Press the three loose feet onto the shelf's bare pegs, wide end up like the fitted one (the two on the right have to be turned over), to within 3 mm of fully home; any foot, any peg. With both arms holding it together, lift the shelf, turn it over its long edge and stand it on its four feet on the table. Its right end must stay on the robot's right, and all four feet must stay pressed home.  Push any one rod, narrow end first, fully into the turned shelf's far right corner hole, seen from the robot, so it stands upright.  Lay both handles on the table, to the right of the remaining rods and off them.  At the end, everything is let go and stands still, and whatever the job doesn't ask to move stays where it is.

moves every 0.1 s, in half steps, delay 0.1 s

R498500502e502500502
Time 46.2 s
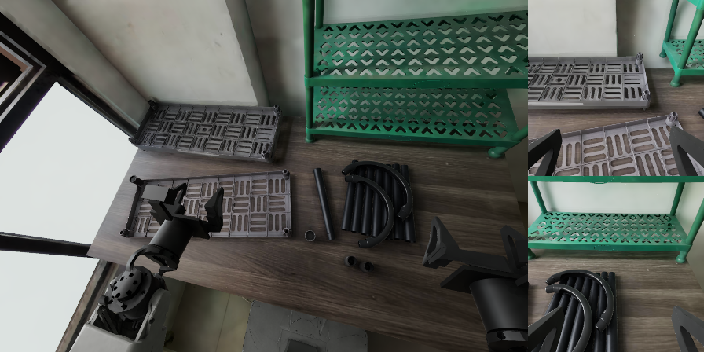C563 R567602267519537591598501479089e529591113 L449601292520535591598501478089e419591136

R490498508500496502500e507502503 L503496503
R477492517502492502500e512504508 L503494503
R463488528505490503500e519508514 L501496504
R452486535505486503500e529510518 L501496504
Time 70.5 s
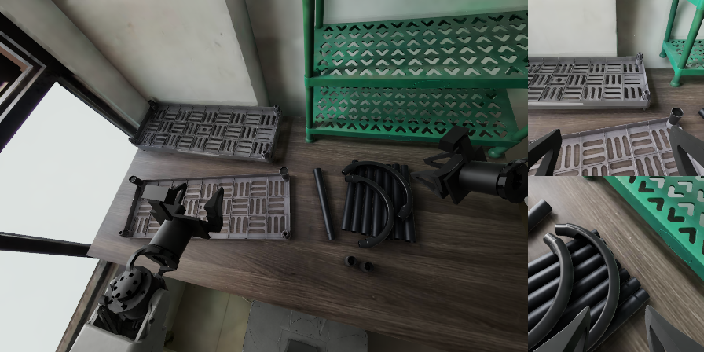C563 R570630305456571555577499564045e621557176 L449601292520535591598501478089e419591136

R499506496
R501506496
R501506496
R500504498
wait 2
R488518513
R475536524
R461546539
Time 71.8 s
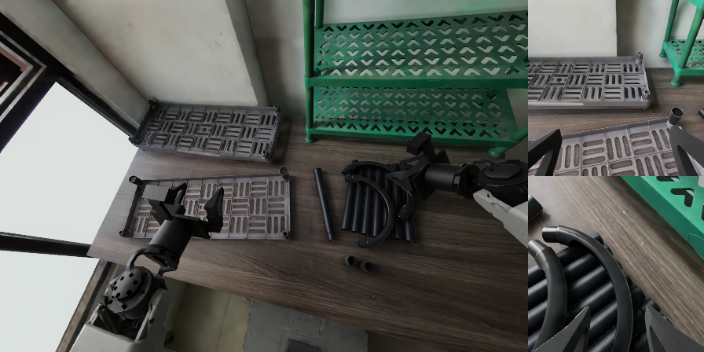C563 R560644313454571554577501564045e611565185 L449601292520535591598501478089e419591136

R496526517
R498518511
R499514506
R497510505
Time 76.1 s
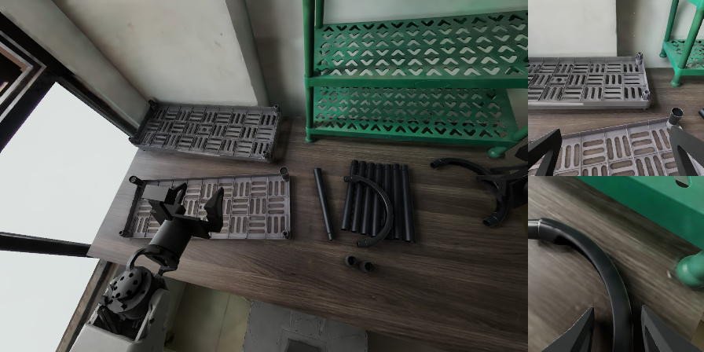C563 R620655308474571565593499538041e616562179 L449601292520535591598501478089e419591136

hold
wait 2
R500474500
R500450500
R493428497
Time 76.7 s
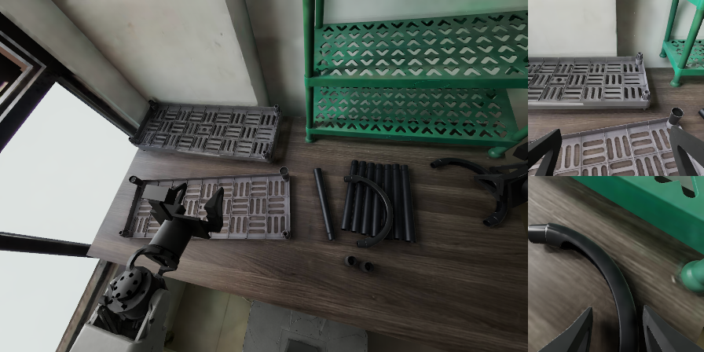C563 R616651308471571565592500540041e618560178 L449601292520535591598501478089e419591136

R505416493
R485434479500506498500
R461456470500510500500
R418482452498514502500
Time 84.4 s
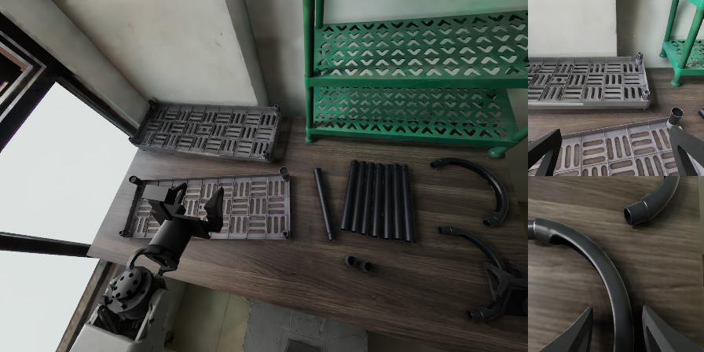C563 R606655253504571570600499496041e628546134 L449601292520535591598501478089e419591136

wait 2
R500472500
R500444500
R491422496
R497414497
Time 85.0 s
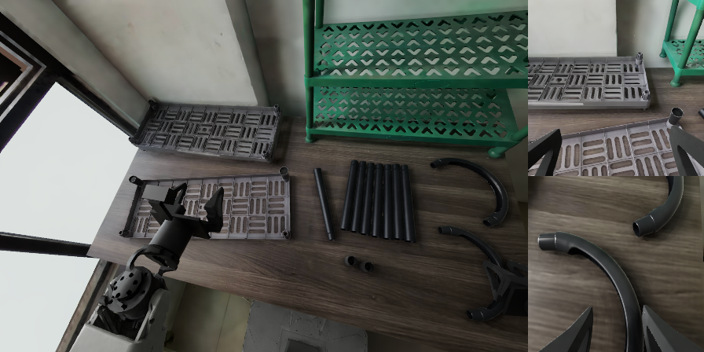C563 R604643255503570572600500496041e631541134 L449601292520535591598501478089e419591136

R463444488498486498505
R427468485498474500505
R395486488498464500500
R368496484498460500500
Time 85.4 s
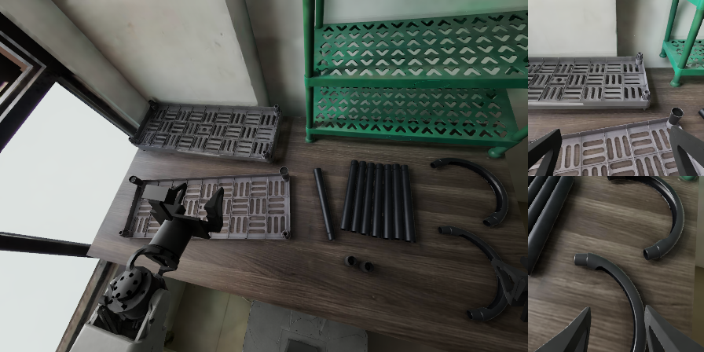C563 R593637252494571570599498511044e633536135 L449601292520535591598501478089e419591136

R355494493500458502500
R352490497501458504500
R358492498500458502500
R362492497502460502500
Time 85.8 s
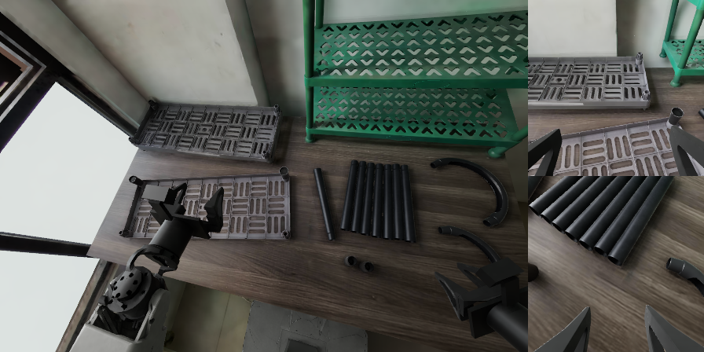C563 R564637250472571564591499541044e630543136 L449601292520535591598501478089e419591136

R384492501502468502500
R402492501500472502500
R433492502500480502500
R454494506502488502500
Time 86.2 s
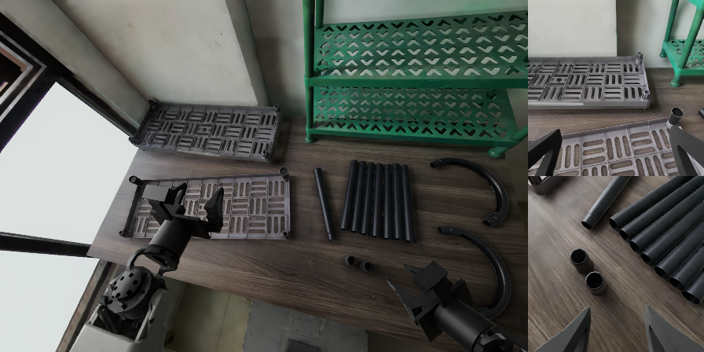C563 R544636249458571557581500559044e627550140 L449601292520535591598501478089e419591136

R478498503
R492500500
hold
hold
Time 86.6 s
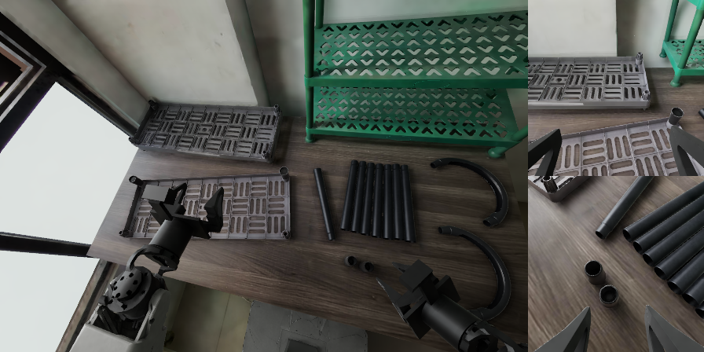C563 R541636249456570555578500563044e625553142 L449601292520535591598501478089e419591136

hold
R491512504500482500500
R481524508500464500500
R482530522500454498500
R485530534503450497500
R485522534504462501500
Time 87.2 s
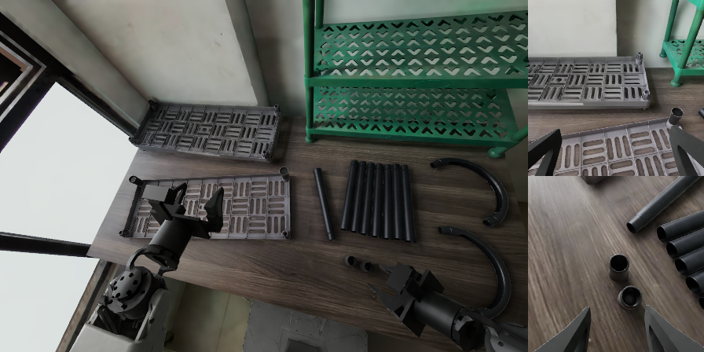C563 R536643250441572537553501585044e624555149 L449601292520535591598501478089e419591136

R490518531504476501500
R493524516502488500500
R490530502
R492530502
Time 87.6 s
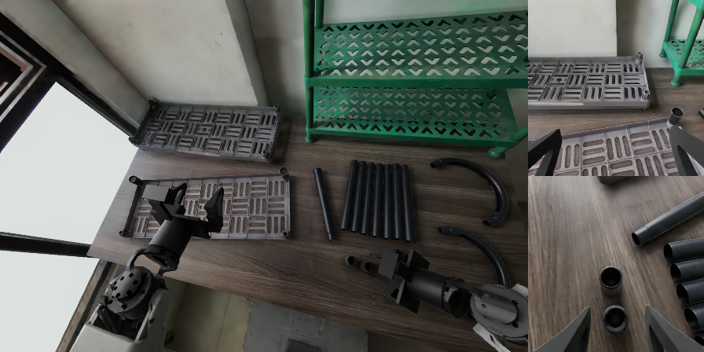C563 R535647253438571533546499589044e622559154 L449601292520535591598501478089e419591136

R497530503
R498520500
R498508498
R498502498500500500460
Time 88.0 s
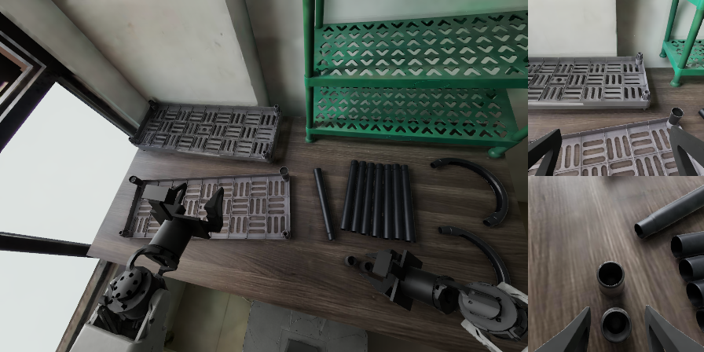C563 R535651253438571533546500589038e621561155 L449601292520535591598501478089e419591136

R500502500500500500460
R500502498500500500470
R500500498500500500478
R498500500500500500478
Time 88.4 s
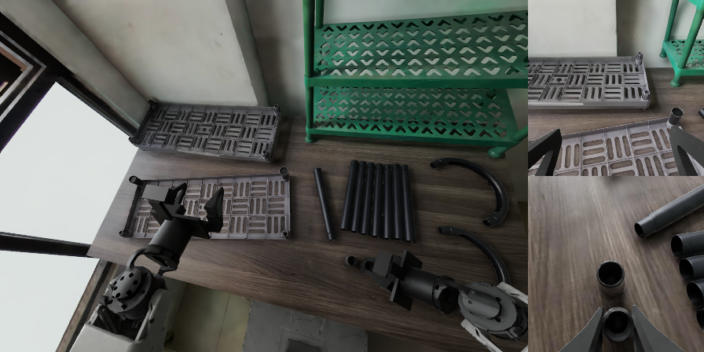C563 R535651254438571533546499589023e621560155 L449601292520535591598501478089e419591136

R500500500500500500478
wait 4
R500474500 L504502501496512491460
R500448500 L508504500492524481460
R491432506499504506490 L511506504488538474471
R495434515496508511490 L504510507485544470491
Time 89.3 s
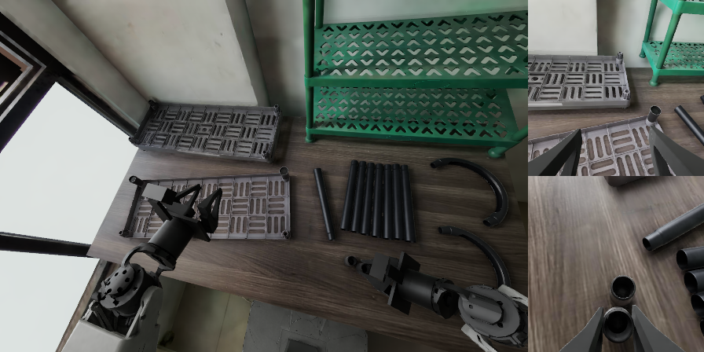C563 R531643252436570532546501589023e622559154 L453602292539536585592486463045e414591139

R481448527488518527490 L510512508485548468500
R468462532481528543490 L510510508485548468500
R461470537480532549490 L510510508485548468500
R450478533478530552490 L508510508485548468500
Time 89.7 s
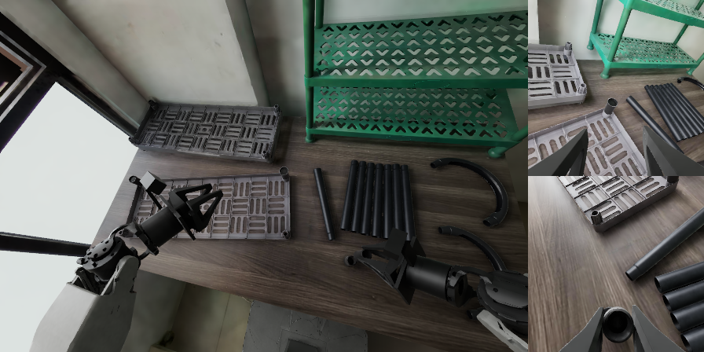C563 R529632262427556539558522578023e620561154 L457604291575529560566460437045e400591152

R445480530477530552490 L505510511485548468500
R448478536477530552490 L507508513485548467500
R451474539478530552490 L511508512485548467500
R452474541478532552490 L511506512485548467500
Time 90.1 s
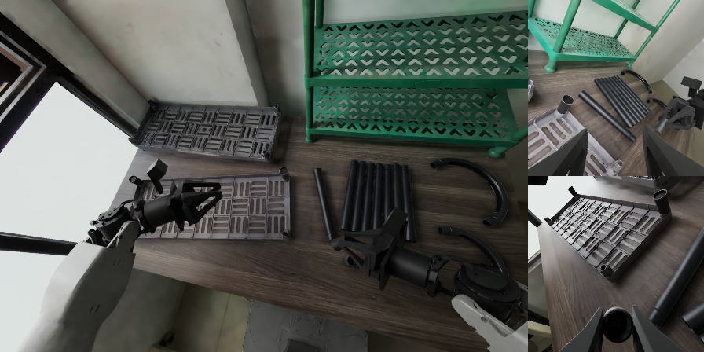C563 R519627269419534548558556559023e612570153 L459605291596512527528440426045e389591170

R449474540478532552490 L507506513485548468500
R446476536478532552490 L505504515485544470500
R465488520486518532490 L500498518492526481500
R465488520486518532490 L506500519481506490500
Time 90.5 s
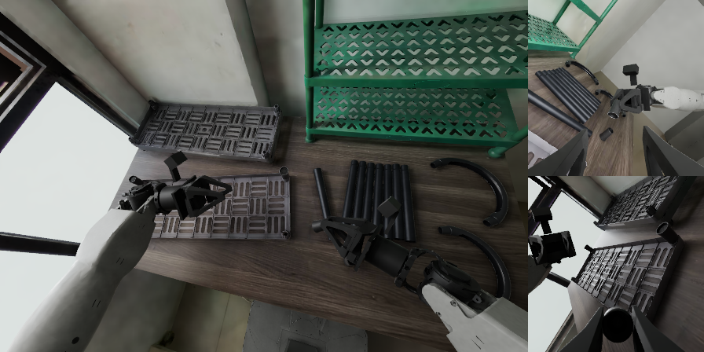C563 R510621276422515561546580539023e600580151 L462607292600493497493430429045e387590186

R467478536482526541490 L516502507467498491500
R463472545478534550490 L525514501452484496500
R443472539479530554490 L531520499445472502500
R443476529480526551490 L536518486445470500500e559526414
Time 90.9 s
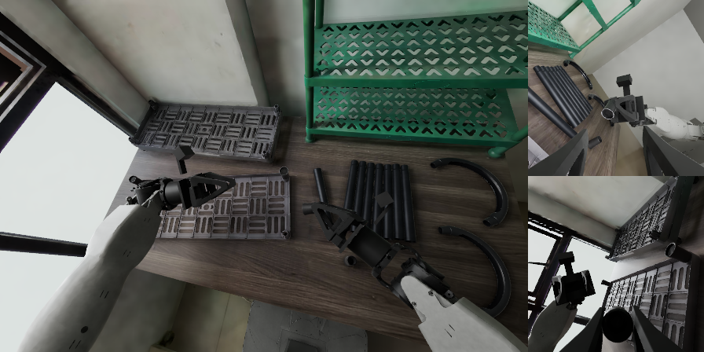C563 R505616285433501574525594521023e587588149 L464608296599494511500412452045e392592185

R453478531481526545490 L539514483445470500500e542516419
R473484526486522532490 L536512486443470502500
R480486519493514522490 L532508489440468505500e518502431
R492496508496506511490 L533508491433464504500e544506427
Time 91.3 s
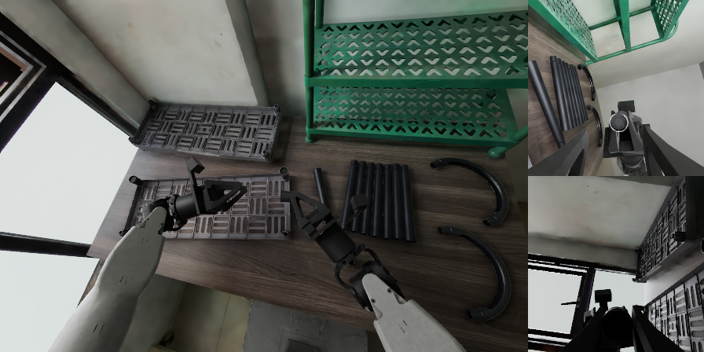C563 R496611289444493583503599510023e573594148 L470611295595503532508401485045e400595172

L538512488426460506500e557508424
R504504501 L546510484419456503500e560508428
R504504501 L547512480411454505500e559506432
R504502499 L552514474419462503500e551506444
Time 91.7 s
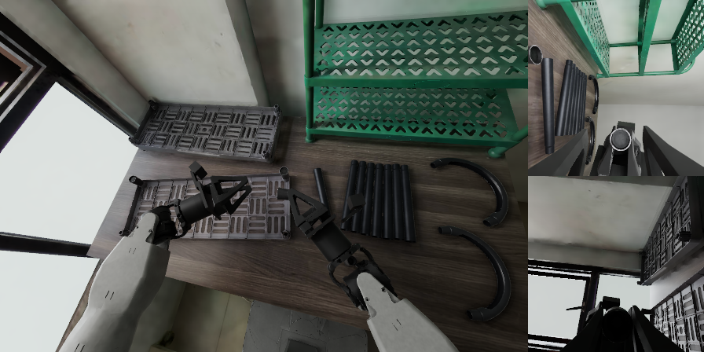C563 R496611290445493583502600509023e571595147 L473612297586516548511401513045e405596165

L559512469429470501500e552506456
L566506465449482499500e548506467
L572500466471492496500e544506476
L543496482493498495500
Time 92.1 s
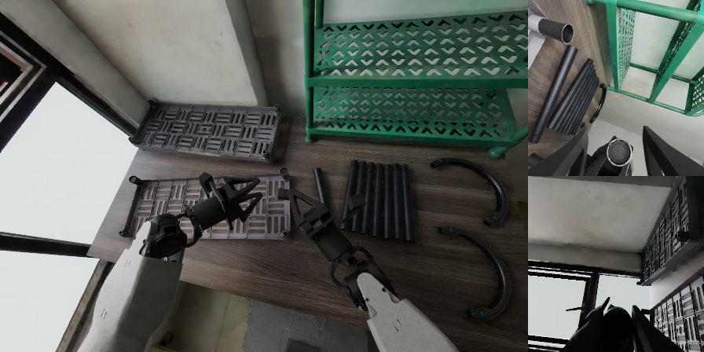C563 R496612290445493583502600509023e571595147 L484613292581530550509409540045e410597161

L508498498
L487502505
L492502502
hold
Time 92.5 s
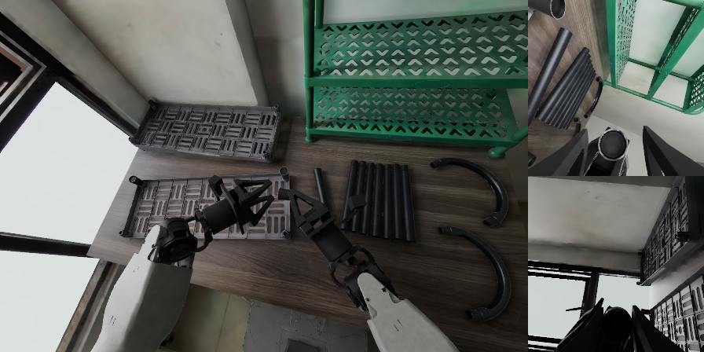C563 R496612290445494583502600509023e571595147 L485612292581529551508408539045e413597160

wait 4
L514500497
L527500492
L533498491
L537498490
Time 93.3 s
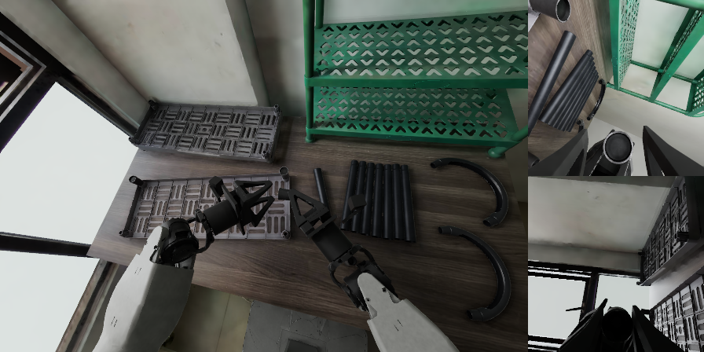C563 R496612290445494583502600509023e571595147 L488614291581530551509409540045e414597159

L533496493
L530494496
L518494498
L508494500
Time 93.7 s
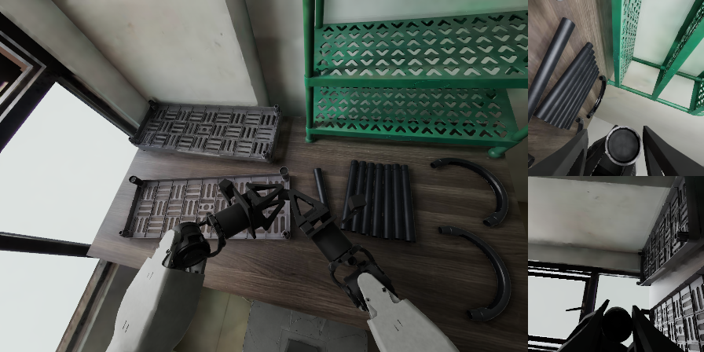C563 R496612290445494583502600509023e571595147 L493614289581530551509409540045e416597158

L502496502500500500460
L502496502500500500460
L502498502500500500469
L502500500500500500475
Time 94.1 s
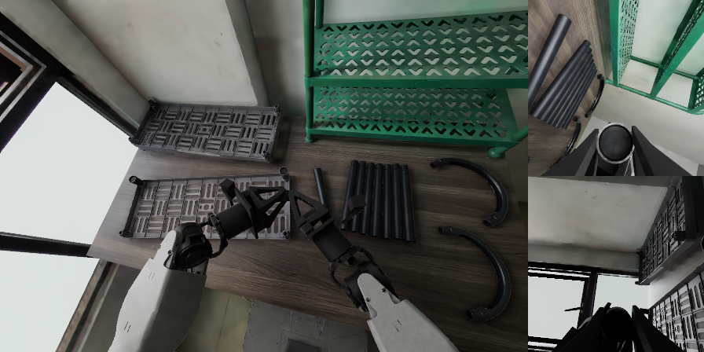C563 R496612290445494583502600508023e571595147 L493614290581529551508409540027e417597158

L502500500500500500475
L502502500500500500475
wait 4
R498500500500500500524
R498502500500500500524
R500502500498500500521
R500500500498500500505
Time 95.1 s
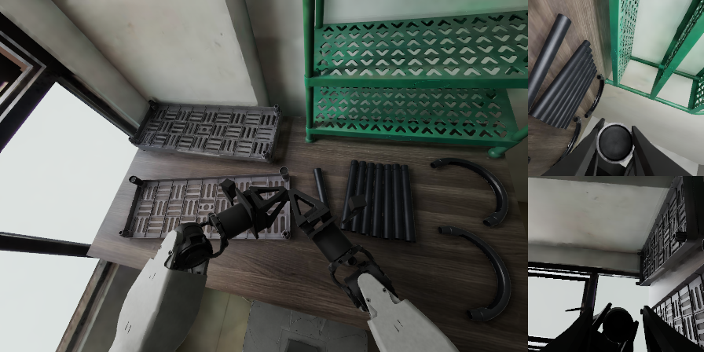C563 R497612290445494583502600509045e571595147 L493614290581529551508409539027e417597158

hold
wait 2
R523500495 L478500503
R547500490 L458502505
R561510479501496487500 L463506500510510510490
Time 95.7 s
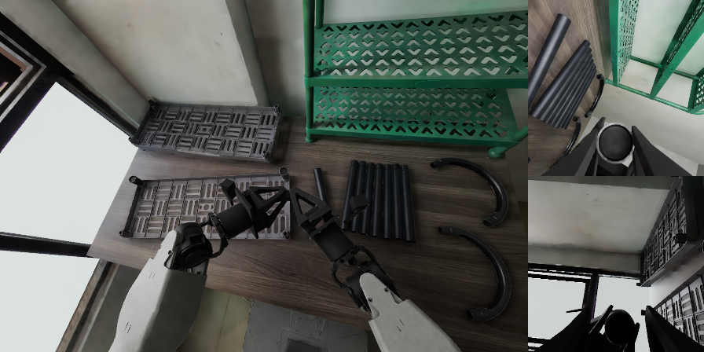C563 R502611289445494584502600509045e576593146 L490613290581529551509408538027e413597159

R559520469503492477500 L474512493524520524490
R548528457505486458500 L488514482535528531490
R538532451507482445500 L497514476538532533490e396478539
R536530449508480441500 L494518475538534535490e383470548
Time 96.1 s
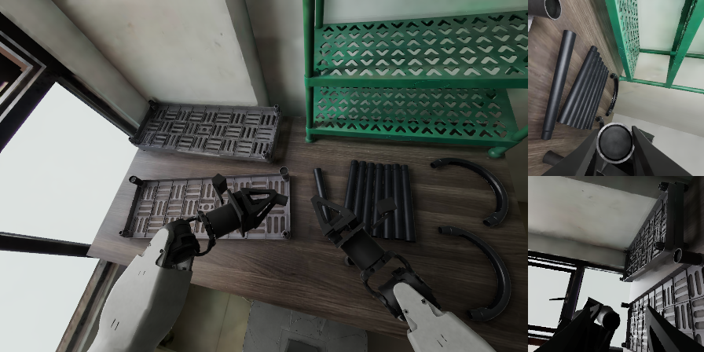C563 R511616283439505579526596513045e587587143 L488616287583534545529406518027e403595162

R534534450506480441500 L489518480543536540490e378464559
R537528453508478441500 L486518481549538545490e383458564
R538524457510478441500 L488516480551538544490e389454565
R540526457510480441500 L491514477550540542490e398452565
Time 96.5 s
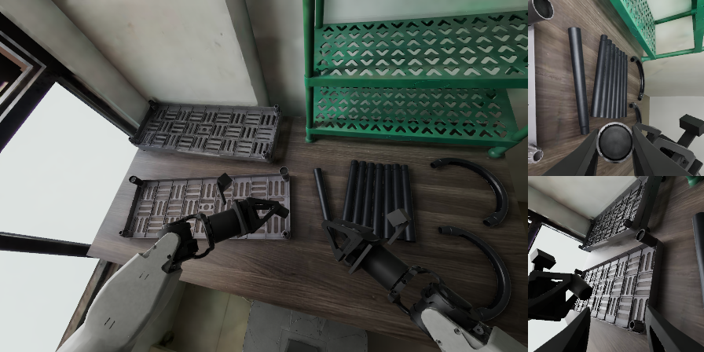C563 R517623272436531570563573525045e603577142 L488620282582544536553417481027e384588172

R537528455508480441500 L491516477548538543490e410452565
R535528452508478443500 L490514482548536541490e421454562
R535526454508478443500 L490510484545536537490
R540524457508480441500 L491508486541534536490
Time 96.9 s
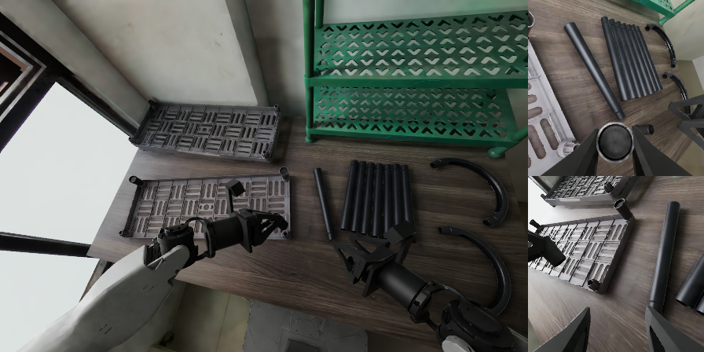C563 R523629263442550564581545538045e612569142 L487624277578555531562442447027e372582181

R538524457508480441500 L491506488540532534490
R532522458507480447500 L493506487542530532490
R531520463508482451500 L493508487540530534490
R523514475507488466500 L495508489538530533490
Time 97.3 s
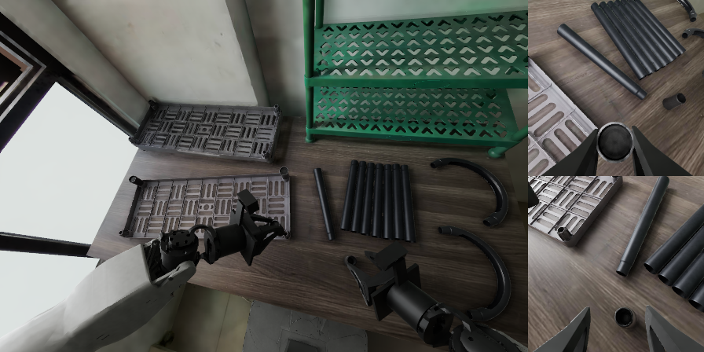C563 R529635254457567560586510551045e618563142 L487627273570564532557476422027e364575190

R517508484503492477500 L498504492535528529490
R509504494501496487500 L498508500525518519490
L500514502513510512490
L503520505505504505490
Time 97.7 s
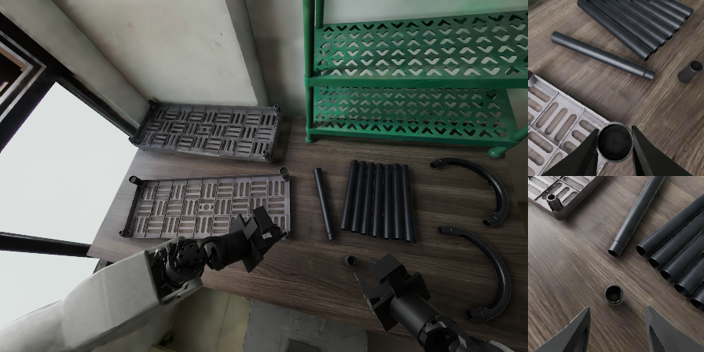C563 R531636252462571560585501553045e619561142 L487629271565568534547499412027e362573195

L508526507
L506522511
L510514506
L507510505
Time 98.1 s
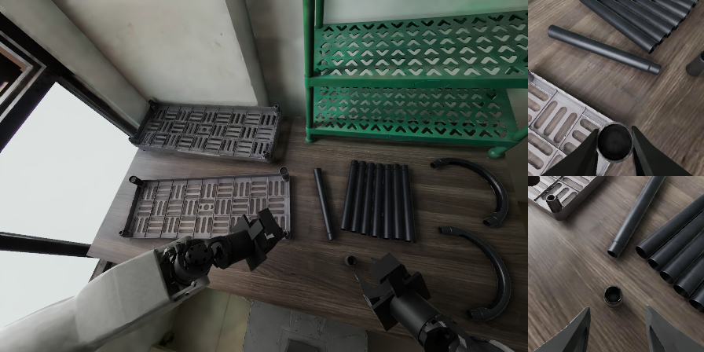C563 R531636252462570560584500554045e619561142 L488633272564569534547500412027e363574196

L507510505
L503508503
L502502502
hold
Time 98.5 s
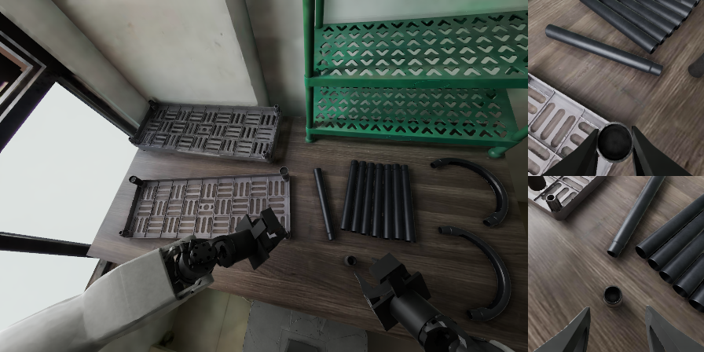C563 R531636252462571560584500554045e619561143 L488635273564569534547500412027e364574196

hold
L502506500
L504512501
L504516501
L504516501
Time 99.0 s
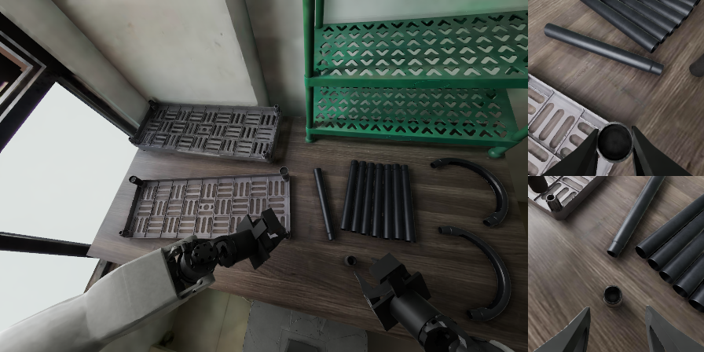C563 R531636252462571560584500554045e620561143 L489637273564569534547500412027e365575197

L505512503
L503510503
L505506503
L504506501
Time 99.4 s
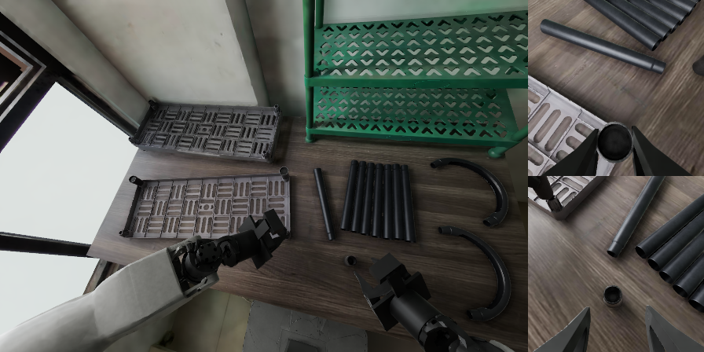C563 R531636252462571560584500554045e620561143 L489638273564569534547500412027e366576197

L502504502
hold
hold
hold
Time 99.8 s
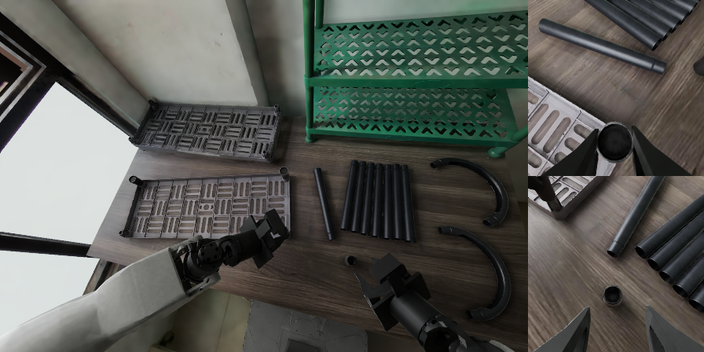C563 R531636252462571560584500554045e620561143 L490639273564569534547500412027e366576197

L500504500
L500506500
L500508500
L502506500
L502508500
L502508500
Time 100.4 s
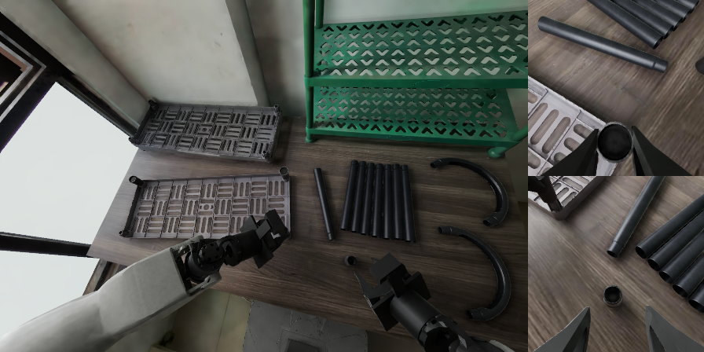C563 R531636252462571560584500554045e620561143 L490640274564569534547500412027e367576197

L500506500
hold
hold
hold
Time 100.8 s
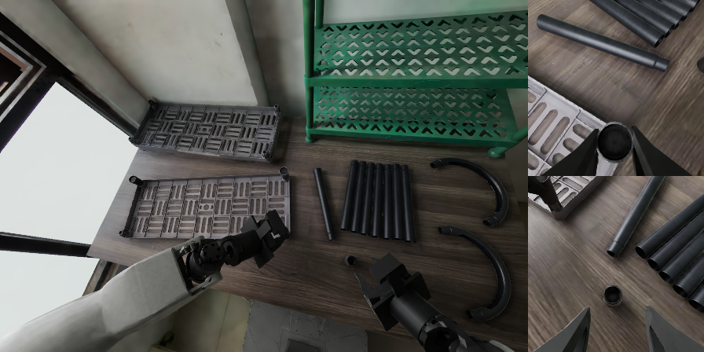C563 R531636252462571560584500554045e619562143 L490641274564569534547500412027e367577197

R490520510 L500508498
R480538519 L500514498
R475548524 L500518500
R470542523 L500518500
R479536517 L500518500
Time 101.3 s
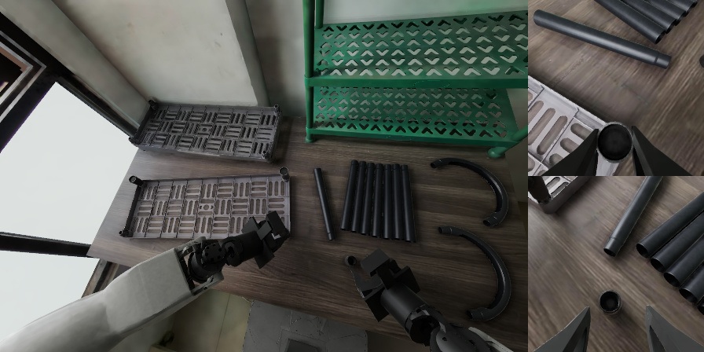C563 R528645256463571560584499554045e615567145 L490643274565568534546500411027e368577197

R488530513 L500522498
R493530508 L497520497
R495532503 L497514495
R494520501 L495508497
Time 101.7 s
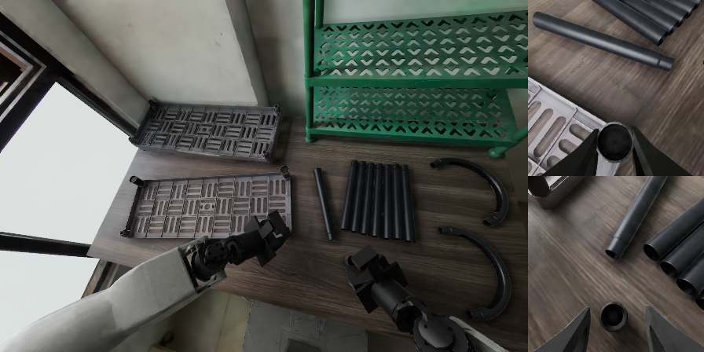C563 R528650257463571560584499554045e612570147 L491645275565567535546500411027e369578197

R494506501 L495508497
R496500501500500502460 L495508497
R497498503500500502460 L495508497
R496500501500500502469 L495506497
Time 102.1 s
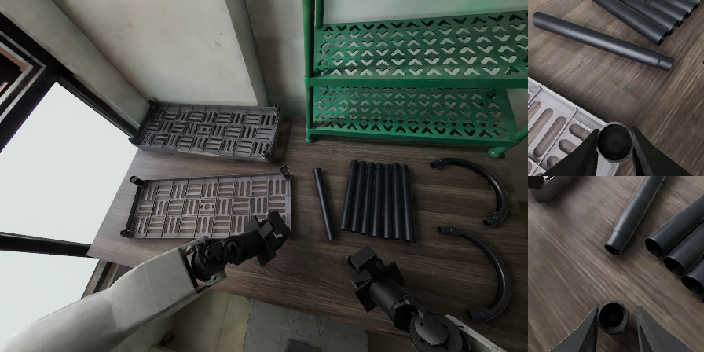C563 R528651257463571560585499553022e611570147 L491645275565567535546500411027e369578197

R496500501500500500479 L496506499
R496500501500500500479 L496506499
R498500500500500500479 L498504498
L498504498
